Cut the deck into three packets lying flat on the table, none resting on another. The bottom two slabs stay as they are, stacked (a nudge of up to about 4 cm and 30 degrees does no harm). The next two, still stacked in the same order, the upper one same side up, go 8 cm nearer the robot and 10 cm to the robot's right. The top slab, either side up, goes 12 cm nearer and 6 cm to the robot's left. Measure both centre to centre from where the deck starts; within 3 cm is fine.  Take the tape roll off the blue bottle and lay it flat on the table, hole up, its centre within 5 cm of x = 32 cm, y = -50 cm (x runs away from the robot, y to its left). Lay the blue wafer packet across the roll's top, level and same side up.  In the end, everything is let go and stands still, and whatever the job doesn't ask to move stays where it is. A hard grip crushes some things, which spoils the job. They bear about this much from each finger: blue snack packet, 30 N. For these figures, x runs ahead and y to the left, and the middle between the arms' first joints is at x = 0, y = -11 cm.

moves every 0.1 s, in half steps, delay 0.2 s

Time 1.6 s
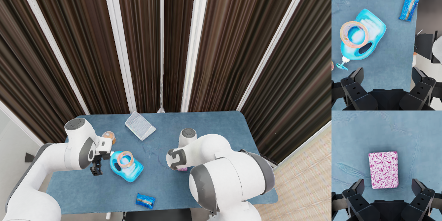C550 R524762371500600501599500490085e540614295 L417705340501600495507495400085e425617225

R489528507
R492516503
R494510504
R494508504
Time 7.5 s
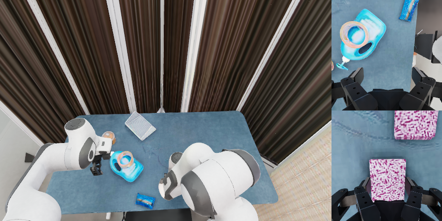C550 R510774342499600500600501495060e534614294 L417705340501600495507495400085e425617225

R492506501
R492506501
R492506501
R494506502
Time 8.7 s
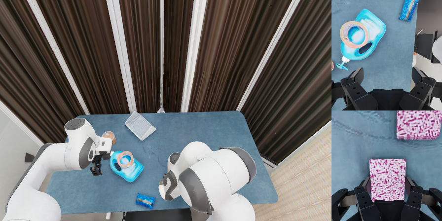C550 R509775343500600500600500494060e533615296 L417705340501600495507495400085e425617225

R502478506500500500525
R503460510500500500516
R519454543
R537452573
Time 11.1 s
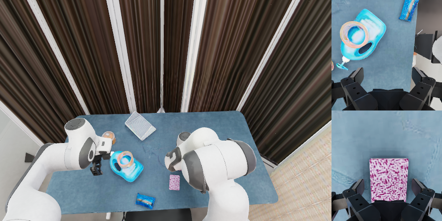C550 R522774373501600500600499495085e536620308 L417705340501600495507495400085e425617225

hold
R500498498500502500462
R502498498500500500462
R502498498500500500463
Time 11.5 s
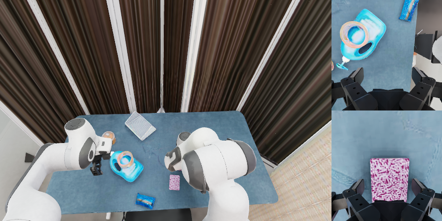C550 R522774373500600500600500494084e536620308 L417705340501600495507495400085e425617225

R502498498500500500478
R500502496500500500488
R500502496500500500488
R500502496500500500488
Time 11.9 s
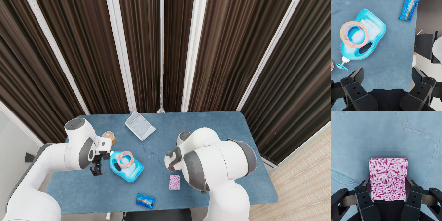C550 R522774373500600500600500494059e537620307 L417705340501600495507495400085e425617225

R500502496
R500502496
R500502496
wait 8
R504482494
R511462491500502500490
R542454467500506500490
R574446445500512500490
R608448425500516500490
R626452413500516500490
R616466420502514500490
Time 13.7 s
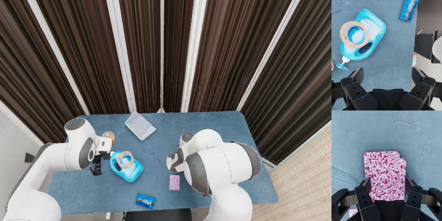C550 R527772369500600499600500491059e539618303 L417705340501600495507495400085e425617225

R597482433504514500490
R561500456504508500490
R536514476
R516520495
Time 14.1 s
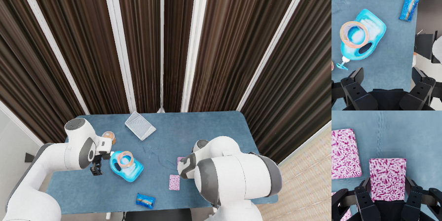C550 R544770356500600498599499483059e545614295 L417705340501600495507495400085e425617225

R508522507
R503522512
R503522514
R503518514
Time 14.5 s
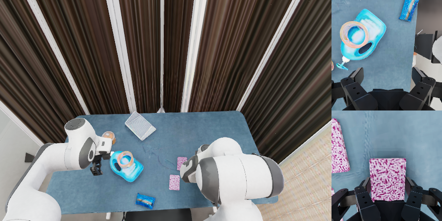C550 R547772353500600499598500482059e546614296 L417705340501600495507495400085e425617225

R503514516
R503508518
R503504520
R502500522
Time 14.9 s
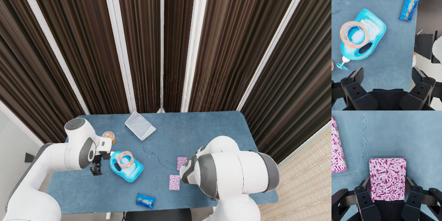C550 R547775352500600499598500482059e545615299 L417705340501600495507495400085e425617225

R502500522
R503500520
R501502514
R501504508
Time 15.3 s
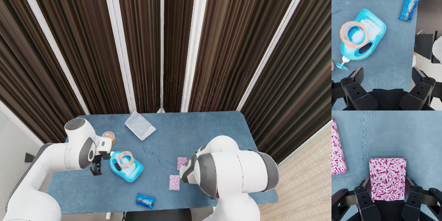C550 R547775353500600500598500482059e545615299 L417705340501600495507495400085e425617225

hold
hold
hold
hold
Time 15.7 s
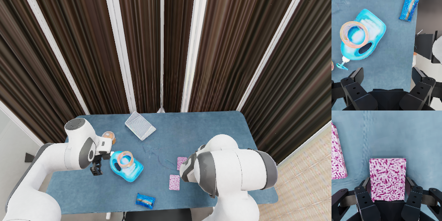C550 R548775355500600500598500482059e545616301 L417705340501600495507495400085e425617225

R500496498
R500496498
R500496498
R500496498
R500496498
R500496498
R500496498500500500526 L462488497
R500496498500500500526 L422476495
R494476500500500500526 L384466492
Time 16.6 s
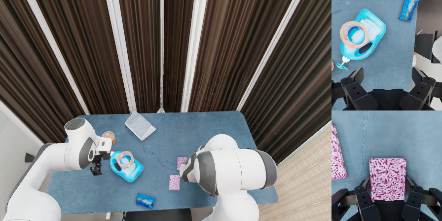C550 R548775355500600500598500482059e545616301 L417705340501600495507495400085e425617225

R488456499500500500516 L364458488
R452438503500500500505 L377460487
R415428508 L399466489
R371426511 L436478494
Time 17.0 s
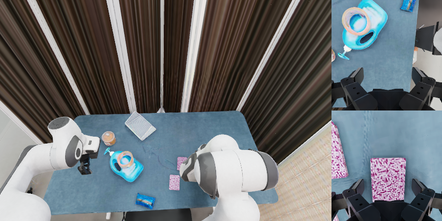C550 R547774355500600499598500483085e545615299 L403701339502600497508497400085e425617225

R345432513 L466490496494504502500
R333438512 L484498499494504504500
R333446514 L490502499494504504500
R338450517 L490504499494504504500
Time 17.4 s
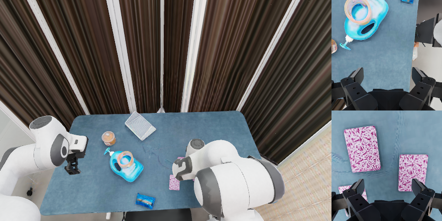C550 R530764357499600500599501483085e543612289 L394697338503600498509498400085e425617225

R342452519 L490504499494504504500
R344452519 L492502499494504502500
R344452521500504496500 L494500502
R342456523500504496500 L496498502
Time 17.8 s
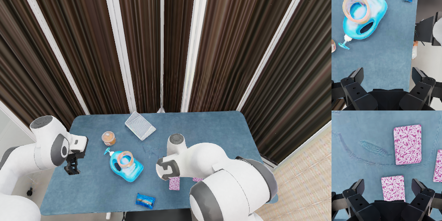C550 R504755359498600500599502484085e539611285 L393697338502600497508497400085e425617225

R342460525500504496500
R340468525498504494500
R338472527498504494500
R336476529498506494500
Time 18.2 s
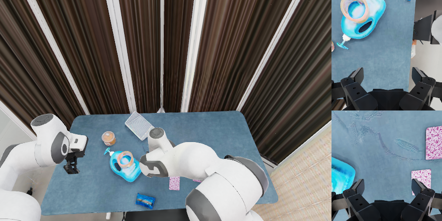C550 R480745361497600500599503484085e535612285 L392697338501600495507495400085e425616227

R335476531498506494500
R352484530500506494500
R370492529500504494500
R404512525500504494500
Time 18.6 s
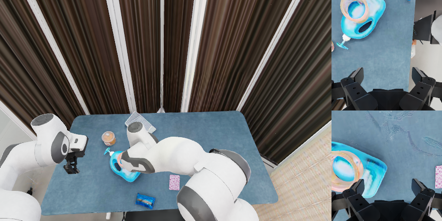C550 R457738363497600500599502483085e529614290 L392697338501600495507495400085e425616227

R432528521500504494500
R463538517501506492500
R481542513503506492500
R489532509503504492500
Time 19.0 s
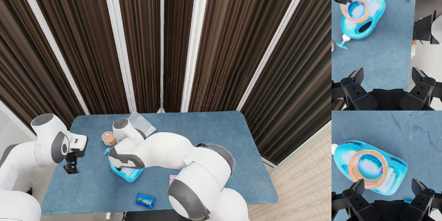C550 R442736366497600499599503484085e523618296 L392697338501600495507495400085e425616227

R492522505504504494500
R492514505504504494500
R491510507504504496500
R491510507504504496500
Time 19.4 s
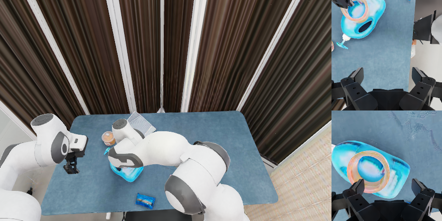C550 R442740366498600497599501483085e521620299 L392697338501600495507495400085e425616227

R492510505504504494500
R492512503504504496500
R492510501
R496508504
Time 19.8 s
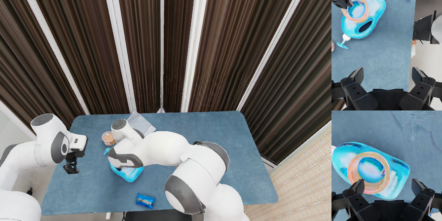C550 R441740367499600499598501483085e521620299 L392697338501600495507495400085e425616227

R500504506
R502500506 L502504498
R502498504
hold
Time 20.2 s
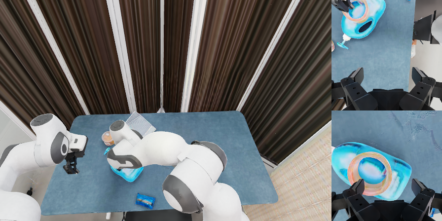C550 R440741367500600499598500482085e519621299 L392697338501600495507495400085e425616227

hold
hold
hold
hold
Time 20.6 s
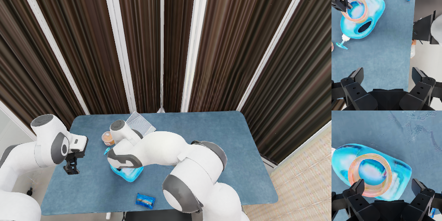C550 R440741367500600500598500481085e519621300 L392697338501600495507495400085e425616226

R502498496
R502498496
R502498496
R502498496
R504512496500500500460
R508524495500500500460
R508538495500500500461
R508548495500500500476
R506548498500500500491
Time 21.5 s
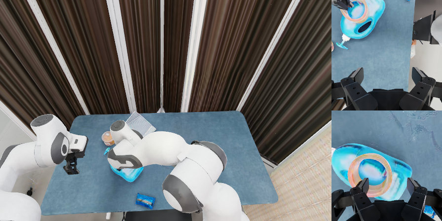C550 R440742367500600500598500482062e519621300 L392697338501600495507495400085e425616226

R504544500
R504536502
R504528504
R504518504
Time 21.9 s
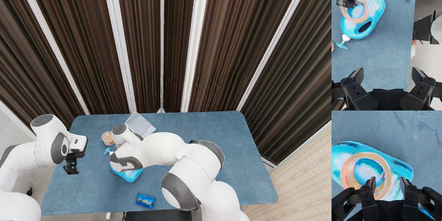C550 R441748366500600500598500483045e518622301 L392697338501600495507495400085e425616226

R504512504
R504508504
R504508504
R504508504
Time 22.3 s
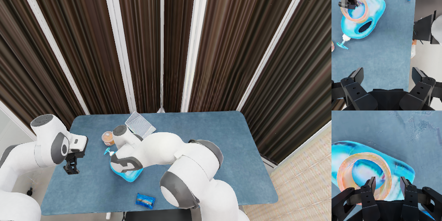C550 R441750366500600500598500483045e518623302 L392697338501600495507495400085e425616226

R502506502
R500504500
hold
hold
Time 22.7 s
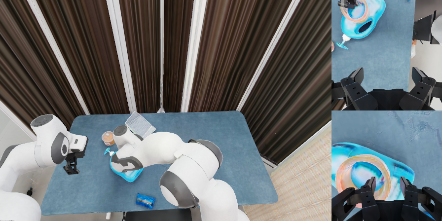C550 R442751367500600500598500482045e517623303 L392697338501600495507495400085e425616226

hold
hold
R500498500500500500460
R500498500500500500460
R500498500500500500460
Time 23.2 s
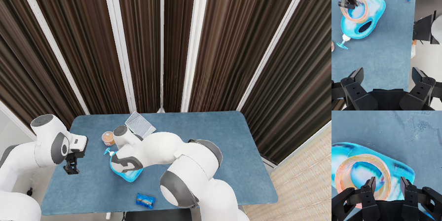C550 R441751367500600500598500482044e517623303 L392697338501600495507495400085e425616226

R500498500500500500471
R500498500500500498485
R500498500500500498485
R502476500500502500485
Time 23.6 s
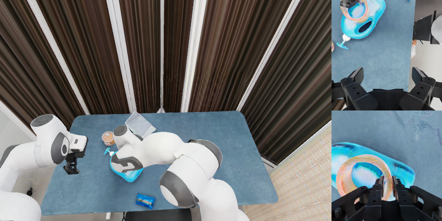C550 R441751367500600500598500482015e517623303 L392697338501600495507495400085e425616226

R506454498498504500490
R545444491498520500490
R585436482498536500490
R633454467498550500490
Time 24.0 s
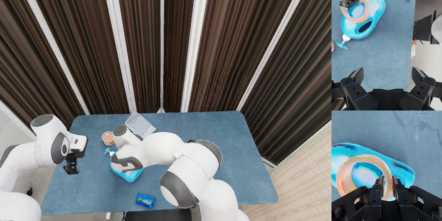C550 R442750367500600501598500480015e518623302 L392697338501600495507495400085e425616226

R668476454496558502490
R686494445496562502490
R688504443498564504490
R684506443500564506490
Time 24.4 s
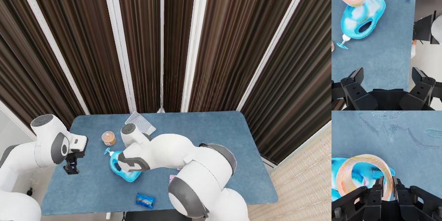C550 R458745366502600501591498458015e525617295 L392697338501600495507495400085e425616226

R678506442502564506490
R676504444502564506490
R674502444502566506490
R672502448502566506490
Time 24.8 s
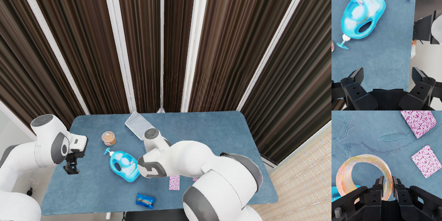C550 R485748360503600499573498431015e535612285 L392697338501600495507495400085e425616226

R672502450502566506490
R670504450504566506490
R670506452504566504490
R668506452504564504490
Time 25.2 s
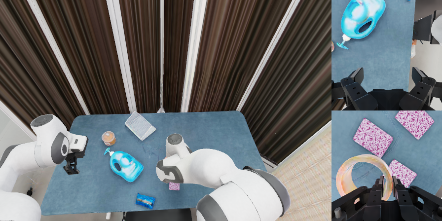C550 R512751354502600498546498411015e543609276 L392697338501600495507495400085e425616226

R670506454504564502490
R670506456506562502490
R672508456506562500490
R663512457504560500490
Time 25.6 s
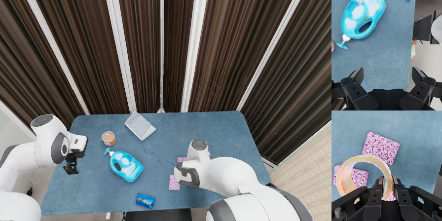C550 R538754348500600498515498401015e548609269 L392697338501600495507495400085e425616226

R655518459504558500490
R618532470504546498490
R586548478502534498490
R547558485500518498490
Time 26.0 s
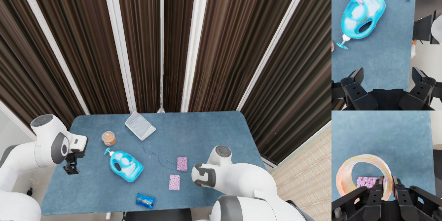C550 R562756342499600499484499401015e551609266 L392697338501600495507495400085e425616226

R523564490498508498490
R512556495
R508548497
R506534500
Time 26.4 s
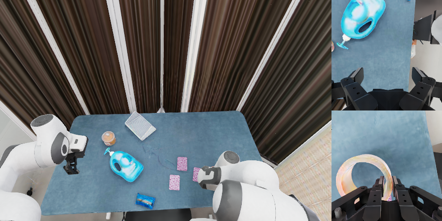C550 R570762340500600501474501403015e553609273 L392697338501600495507495400085e425616226

R506524504
R504516506
R503514508
R503510508
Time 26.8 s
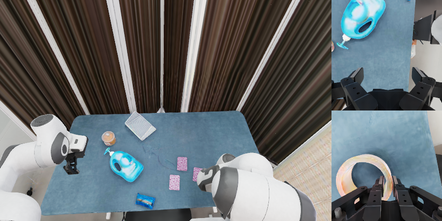C550 R570767339501600500474500404015e554610281 L392697338501600495507495400085e425616226

R503508508
R505508508
R505506508
R505506508
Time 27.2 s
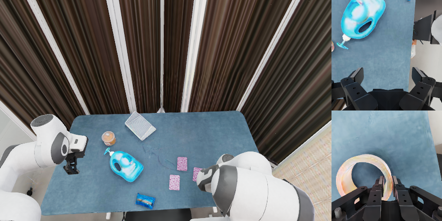C550 R570768339501600500473501404015e554610282 L392697338501600495507495400085e425616226

R506506506
R504506504
R502504502
hold
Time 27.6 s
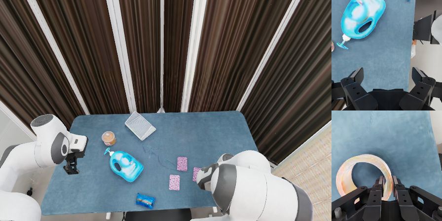C550 R571768340500600500472501404015e554611283 L392697338501600495507495400085e425616226

hold
hold
hold
hold
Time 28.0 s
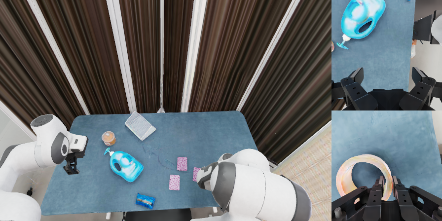C550 R571769340500600500473500404015e554611285 L392697338501600495507495400085e425616226

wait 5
R500498498500502502540
R500498498500502502540
R494478498500500500540
R486460499500500500540
R449454506498500500540
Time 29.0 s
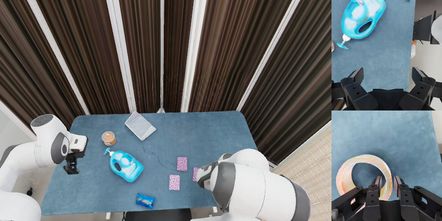C550 R571769340500600500473500404031e553611284 L392697338501600495507495400085e425616226

R417452514500502500536
R374462517500502500525
R345476511500502498513
R322488493
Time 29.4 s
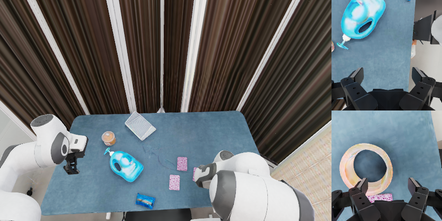C550 R564764342499600500474500404078e551610279 L392697338501600495507495400085e425616226

R313494477
R317496457
R322496443
R335496426498506500500
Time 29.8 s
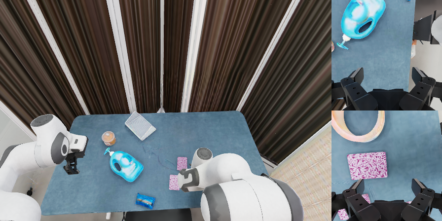C550 R537763344500600501475501403085e545609277 L392697338501600495507495400085e425616226

R344494415498506500500
R362494406498506498500
R375492401500506498500
R378492413500506498500
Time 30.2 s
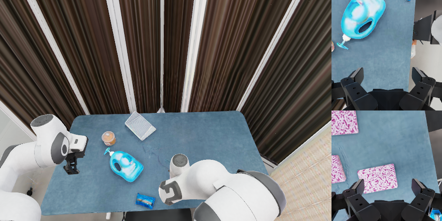C550 R509763334499600500475500403085e540609274 L392697338501600495507495400085e425616226

R375490429500506498500
R363490448500508498500
R352494460498508498500
R366512470498506498500
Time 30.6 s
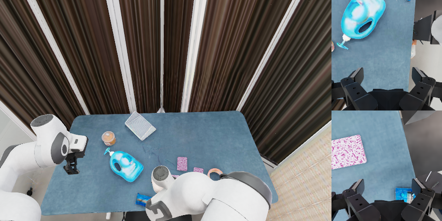C550 R488762320499600501475501403085e535610271 L392697338501600495507495400085e425616226

R383534478494504498500
R427552487492506497500
R458562493492506497500
R480558501494506500500
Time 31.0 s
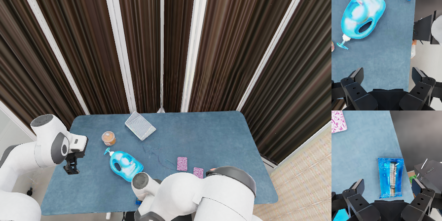C550 R469761315499600503475503403085e531611275 L392697338501600495507495400085e425616226

R492548503496504500500
R496532506
R496518506
R496508506
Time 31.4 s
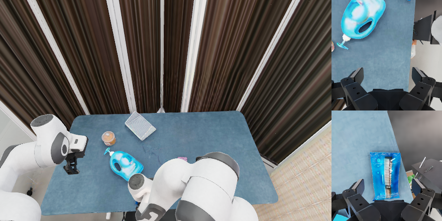C550 R465768314500600500474500403085e526614286 L392697338501600495507495400085e425616226

R496504506
R498504506
R498504506
R500504504
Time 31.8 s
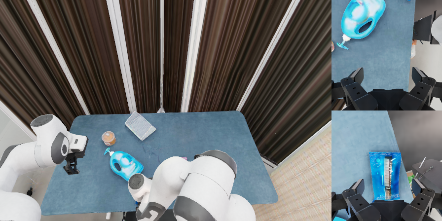C550 R465769314500600500474500404085e525615288 L392697338501600495507495400085e425616226

R500504502
R498504500
hold
hold
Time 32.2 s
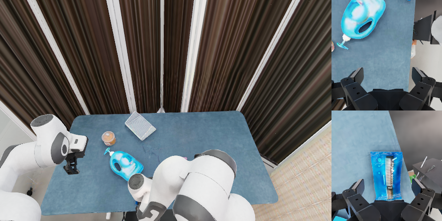C550 R465770315500600500473500404085e524615289 L392697338501600495507495400085e425616226

hold
hold
hold
R504510500500494500500
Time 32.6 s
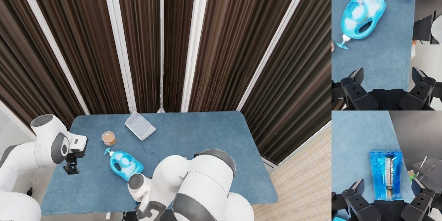C550 R465770315500600500473500404085e524615289 L392697338501600495507495400085e425616226

R508522503500488500500
R508528501500490500500
R506532498
R502524498
R498514498
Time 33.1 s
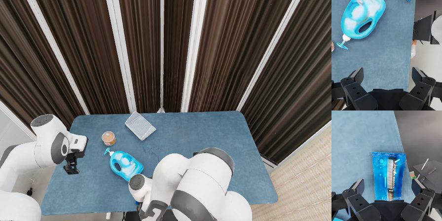C550 R466772315500600501477501403085e523616291 L392697338501600495507495400085e425616226

R496504500
R496498502
R496496502
R498496502
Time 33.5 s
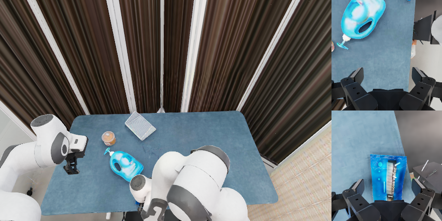C550 R466775315500600500478500403085e521618294 L392697338501600495507495400085e425616226

hold
hold
hold
R502498500500500500472
R502498500500500500472
